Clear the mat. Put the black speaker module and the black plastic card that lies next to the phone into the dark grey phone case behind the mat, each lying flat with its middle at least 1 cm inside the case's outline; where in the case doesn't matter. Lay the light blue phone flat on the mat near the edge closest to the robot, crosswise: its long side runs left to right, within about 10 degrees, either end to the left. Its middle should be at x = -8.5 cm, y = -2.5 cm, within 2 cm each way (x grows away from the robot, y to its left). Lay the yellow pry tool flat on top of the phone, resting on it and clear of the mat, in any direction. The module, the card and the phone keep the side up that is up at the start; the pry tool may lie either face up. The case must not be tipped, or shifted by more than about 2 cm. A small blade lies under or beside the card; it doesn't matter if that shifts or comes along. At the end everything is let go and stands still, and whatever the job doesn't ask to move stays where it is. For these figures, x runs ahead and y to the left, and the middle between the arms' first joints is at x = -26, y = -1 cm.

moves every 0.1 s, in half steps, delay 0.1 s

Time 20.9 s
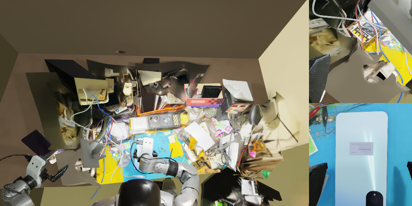C566 R492757296493588547599513491081e541722265 L409702277543560567586496449082e416690211

R497514493
R497504495
R497502495
R499500496
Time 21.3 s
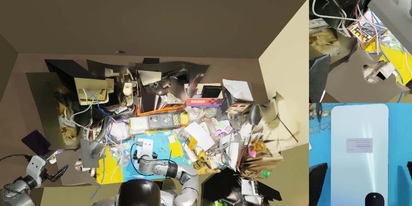C566 R491759296493588547599513491081e540723264 L409702277543560567586496449082e416690211

hold
hold
hold
hold
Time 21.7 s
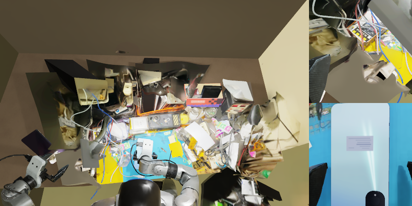C566 R491759295493588547599513491081e540724263 L409702277543560567586496449082e416690211

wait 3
R496508499
R492516499
R494522499
R498526498
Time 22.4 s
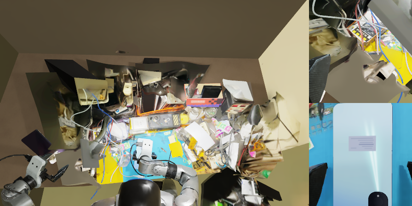C566 R490760295492588547599514490081e540724263 L409702277543560567586496449082e416690211

R494520499
R486514500
R484510500
R486508502499500496500e479508495
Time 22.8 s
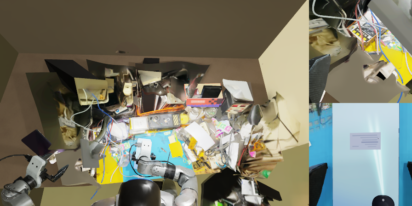C566 R489763295492588547599514490081e538725262 L409702277543560567586496449082e416690211

R490508503499500490500e474508496
R495508503498500486500
R504510503499498482500
R508510501499498480500
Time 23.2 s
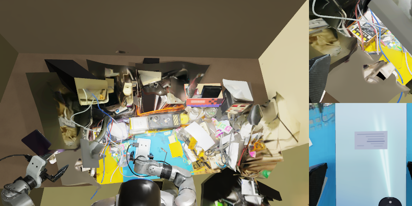C566 R487764296498589546599507490081e534726262 L409702277543560567586496449082e416690211

R508510497498498486500
R505508497499498492500
R500504498
hold
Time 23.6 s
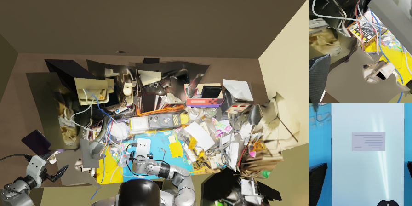C566 R488765296503589546599502490081e533726263 L409702277543560567586496449082e416690211

hold
hold
hold
hold
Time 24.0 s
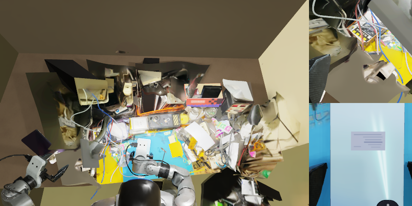C566 R488765295503589546600501490081e533726263 L409702277543560567586496449082e416690211

hold
hold
R500500500500500500479
R500500498500500500479
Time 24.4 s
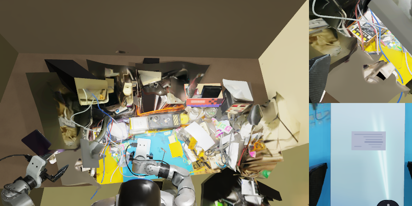C566 R488765295503589546600501491077e533725263 L409702277543560567586496449082e416690211

R500500500500500500487
R500500500500500500487
R500500500500500500487
R500484498500492500490
R500468498500486500490
R501462492498464502490
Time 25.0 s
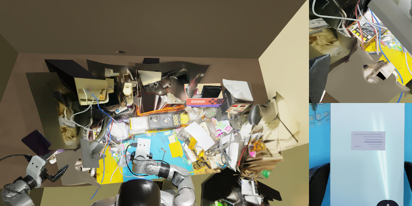C566 R489764296503588547600500493074e534724264 L409702277543560567586496449082e416690211

R501468480496444501490
R503486466494432501490
R503490468496428501490e552476503
R504494470495428503490e549478499
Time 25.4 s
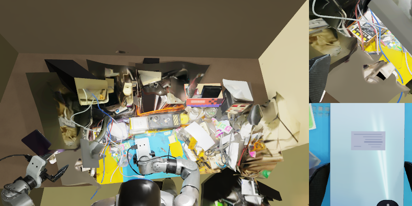C566 R490759293487589545596499529074e543717269 L409702277543560567586496449082e416690211

R504492472497428504490
R507492477500428502490
R503492478500428502490
R507496479500428502490
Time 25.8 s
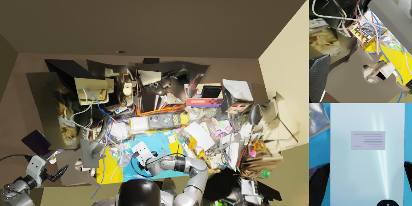C566 R491759288468589533574501567074e550712270 L409702277543560567586496449082e416690211

R512498475498430500490e524476499
R513498478500430500490e523478497
R513494482502430502490
R518494486504432501490
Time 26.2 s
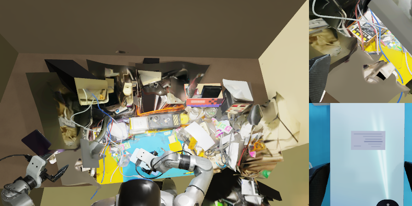C566 R492759283458589517544504590074e553707270 L409702277543560567586496449082e416690211

R517498478504432501490
R513514478502446500490
R510526483502460502490
R505530495502480502490
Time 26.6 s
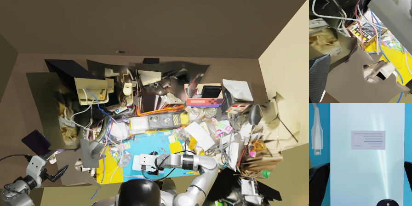C566 R495761277454589499504504600074e556703271 L409702277543560567586496449082e416690211

R505528507502494502490
R503516508
R499504508
R499498508
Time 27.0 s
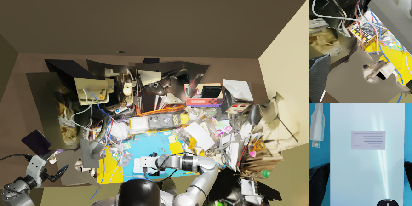C566 R496765277454589497501503600074e556704270 L409702277543560567586496449082e416690211

R499498506
R499498506
R499498506
R499498506
R499498506
R499498504
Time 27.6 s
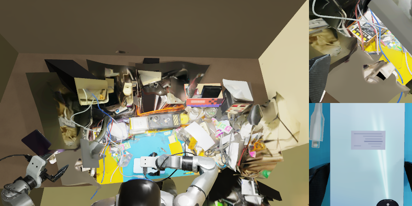C566 R496765277454589497501504600074e556704270 L409702277543560567586496449082e416690211

R499498504
hold
hold
hold
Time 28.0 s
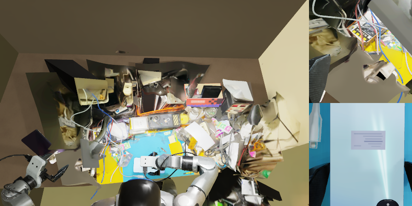C566 R496765278454589498502503600074e556704270 L409702277543560567586496449082e416690211

hold
R500498500502498500514
R500496500502498500509
R500476498500498500507
R504460499
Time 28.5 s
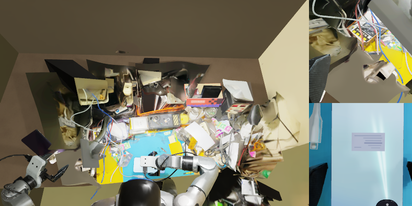C566 R496764278453588499501502600080e557703270 L409702277543560567586496449082e416690211

R535452493
R563454485496496499500
R592466481494492499500
R594476475495486503500
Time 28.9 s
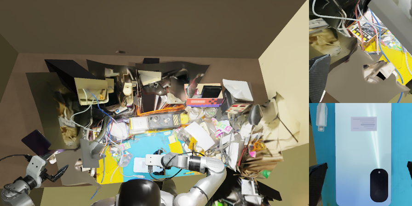C566 R506755278454589498501503600081e564694265 L409702277543560567586496449082e416690211

R605492475495482503500
R607500471493480503500
R606502477493480503500
R610504479494482501500e518480444
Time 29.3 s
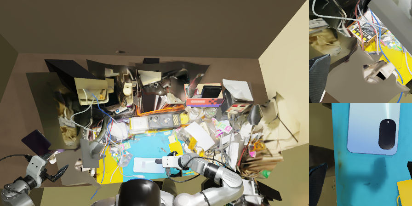C566 R525753275453588492493505600081e573686252 L409702277543560567586496449082e416690211

R604506480494482501500e512490457
R601502488496484499500
R587498496500488500500
R582500491498494498500
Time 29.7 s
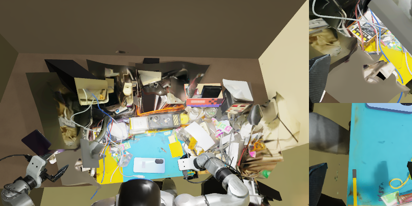C566 R541754272452586485483508598081e575684246 L409702277543560567586496449082e416690211

R568502490
R558502488496498497500
R538504489
R525506492
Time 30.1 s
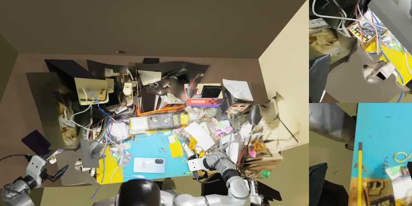C566 R550753272453587484480507598081e575684245 L409702277543560567586496449082e416690211

R512506490496504497500
R511506492496504497500
R509506491494504497500
R511506492494504497500
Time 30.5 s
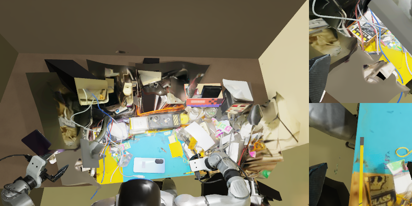C566 R550753271453587483480507598081e575684245 L409702277543560567586496449082e416690211

R507506493
R505504497
hold
hold
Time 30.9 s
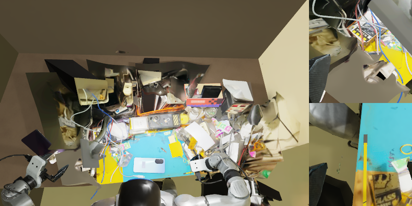C566 R551754270453587482480509598081e575684245 L409702277543560567586496449082e416690211

hold
hold
R498512498500500500460
R497526493500500500460
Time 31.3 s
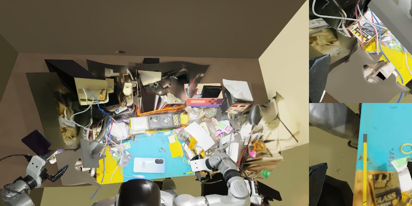C566 R551754270453586482481510598068e575685245 L409702277543560567586496449082e416690211

R497536492500500498460
R501538492500498498465
R503538494500498498477
R503538496502498498490
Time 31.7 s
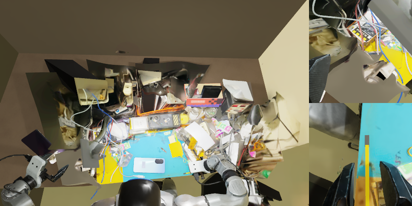C566 R550760269452586482482510598019e575688246 L409702277543560567586496449082e416690211

R503532496
R502528498
R502516498
R502508498
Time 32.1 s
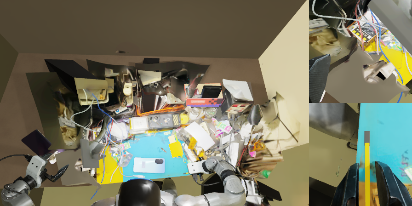C566 R550765269452586483482509598014e575691247 L409702277543560567586496449082e416690211

R505504497
R505504497
R505504497
R505504497
R505504497
R505504497
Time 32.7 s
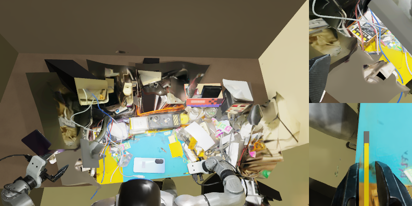C566 R550765269452586483481508598014e575692247 L409702277543560567586496449082e416690211

R503504496
R503504496
R503504496
R503504496
R503504496
R503504496498500498486
R503504496498500498486
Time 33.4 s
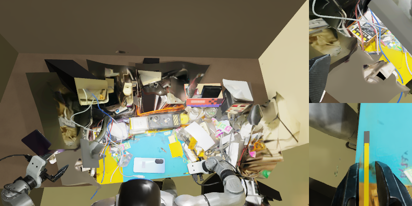C566 R550765270452586485482507598005e575692247 L409702277543560567586496449082e416690211

R503504494496500497495
R503502494496500497495
R503504494496500497495
R503486494
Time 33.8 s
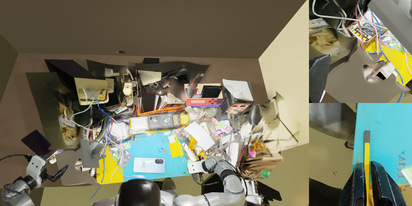C566 R550765270452586484481508598005e575691247 L409702277543560567586496449082e416690211

R503470494
R486444496
R465426507
R423444513503504507495
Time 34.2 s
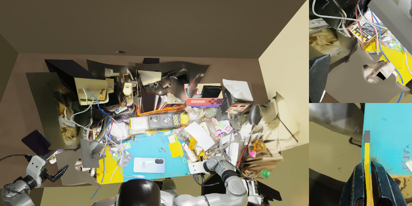C566 R550759269456588482482511598005e575687246 L409702277543560567586496449082e416690211

R393468517503506507495
R376486517501508506495
R374490516501510504495
R377492515501512504495
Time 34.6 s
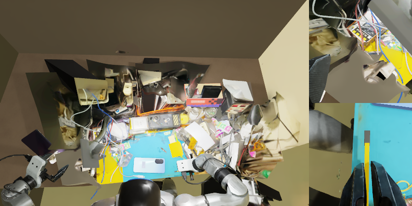C566 R535756271454587484486510598005e574686248 L409702277543560567586496449082e416690211

R379490515500512502495
R383490514500512502495e467562560
R385490514500512502495e454570564
R391488517502512502495
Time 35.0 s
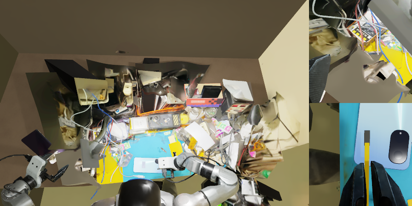C566 R511757273452587486493512599005e568696260 L409702277543560567586496449082e416690211

R394486521504510501495
R409492517502506500495
R419498515
R445512514
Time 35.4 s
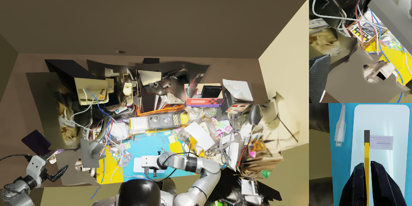C566 R494757275453587489497511599005e557705269 L409702277543560567586496449082e416690211

R462522513
R480524511
R485520508505500505495
R489506505505498505495
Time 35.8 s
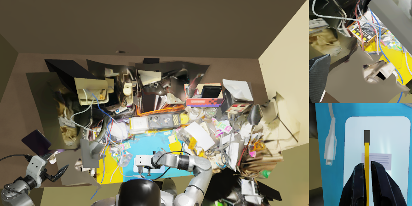C566 R491762276454588489499512599005e552709270 L409702277543560567586496449082e416690211

R487496504505498507495
R486490502503498507495
R486490502503498507495
R488490502503498507495
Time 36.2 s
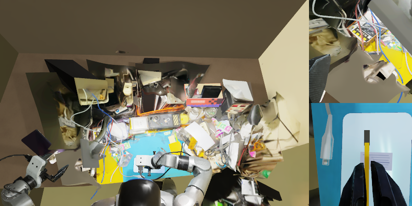C566 R491763276453588489499512599005e552709270 L409702277543560567586496449082e416690211

R488490502503498507495
R486490502503498507495
R486490502503498505495
R486490502503498505495
R488492502503498505495
R490492503503498507495
R490492503503498507495
R488492502503498507495
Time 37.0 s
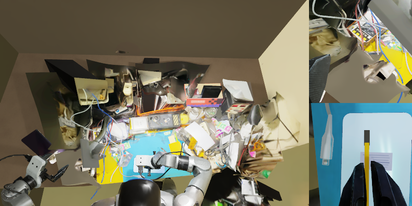C566 R491763276453588490499511599005e552710270 L409702277543560567586496449082e416690211

R492492503
R493492503
R493492503
R496494501
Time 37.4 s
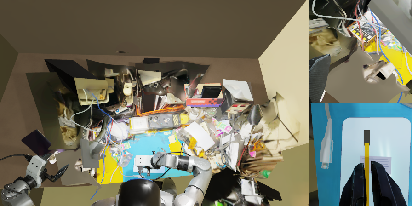C566 R490763276452587490498510599005e552710270 L409702277543560567586496449082e416690211

R496494501
hold
hold
hold
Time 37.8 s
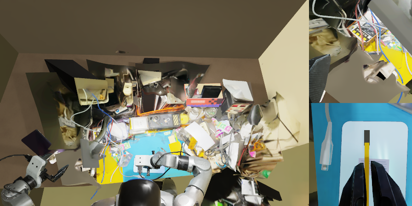C566 R489762277451587491498510600005e552709270 L409702277543560567586496449082e416690211

hold
R500500500500500498540
R500498500500500500540
R502482500500500500540
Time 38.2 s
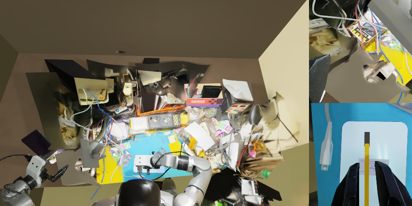C566 R489762277452587491498509600023e552709270 L409702277543560567586496449082e416690211

R502466500500500500540
R514450504498500498535
R521444507498500500520
R533450513498502500506
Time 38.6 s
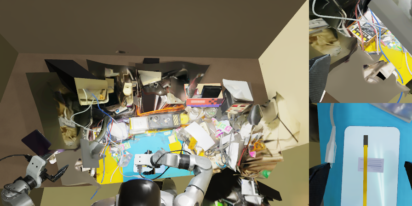C566 R491754278452587491498508600080e553706271 L409702277543560567586496449082e416690211

R533456513
R529466512
R523472511
R511484506
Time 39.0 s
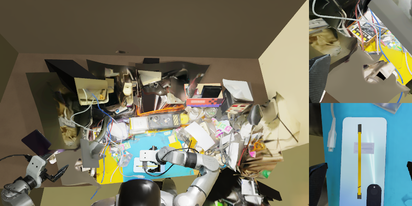C566 R496748280452587491498509600080e557700271 L409702277543560567586496449082e416690211

R506492503
hold
hold
hold
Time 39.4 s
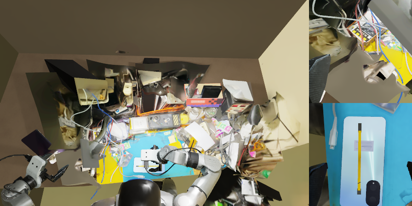C566 R497747280451587491497509600080e558699271 L409702277543560567586496449082e416690211

hold
hold
hold
hold
hold
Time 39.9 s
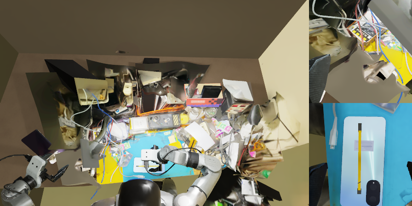C566 R497747280451587491498510600080e558699270 L409702277543560567586496449082e416690211

hold
hold
hold
hold
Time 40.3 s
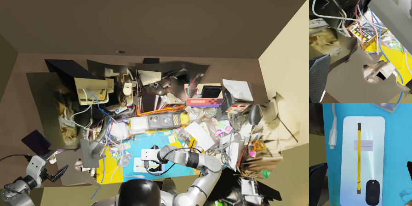C566 R497747281451587491498510600080e558699270 L409702277543560567586496449082e416690211

hold
hold
hold
hold
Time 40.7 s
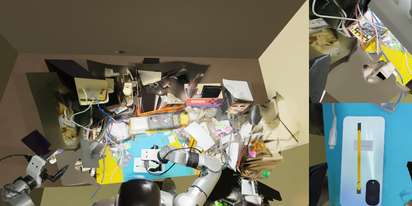C566 R497747281451587491498510600080e558699270 L409702277543560567586496449082e416690211

done
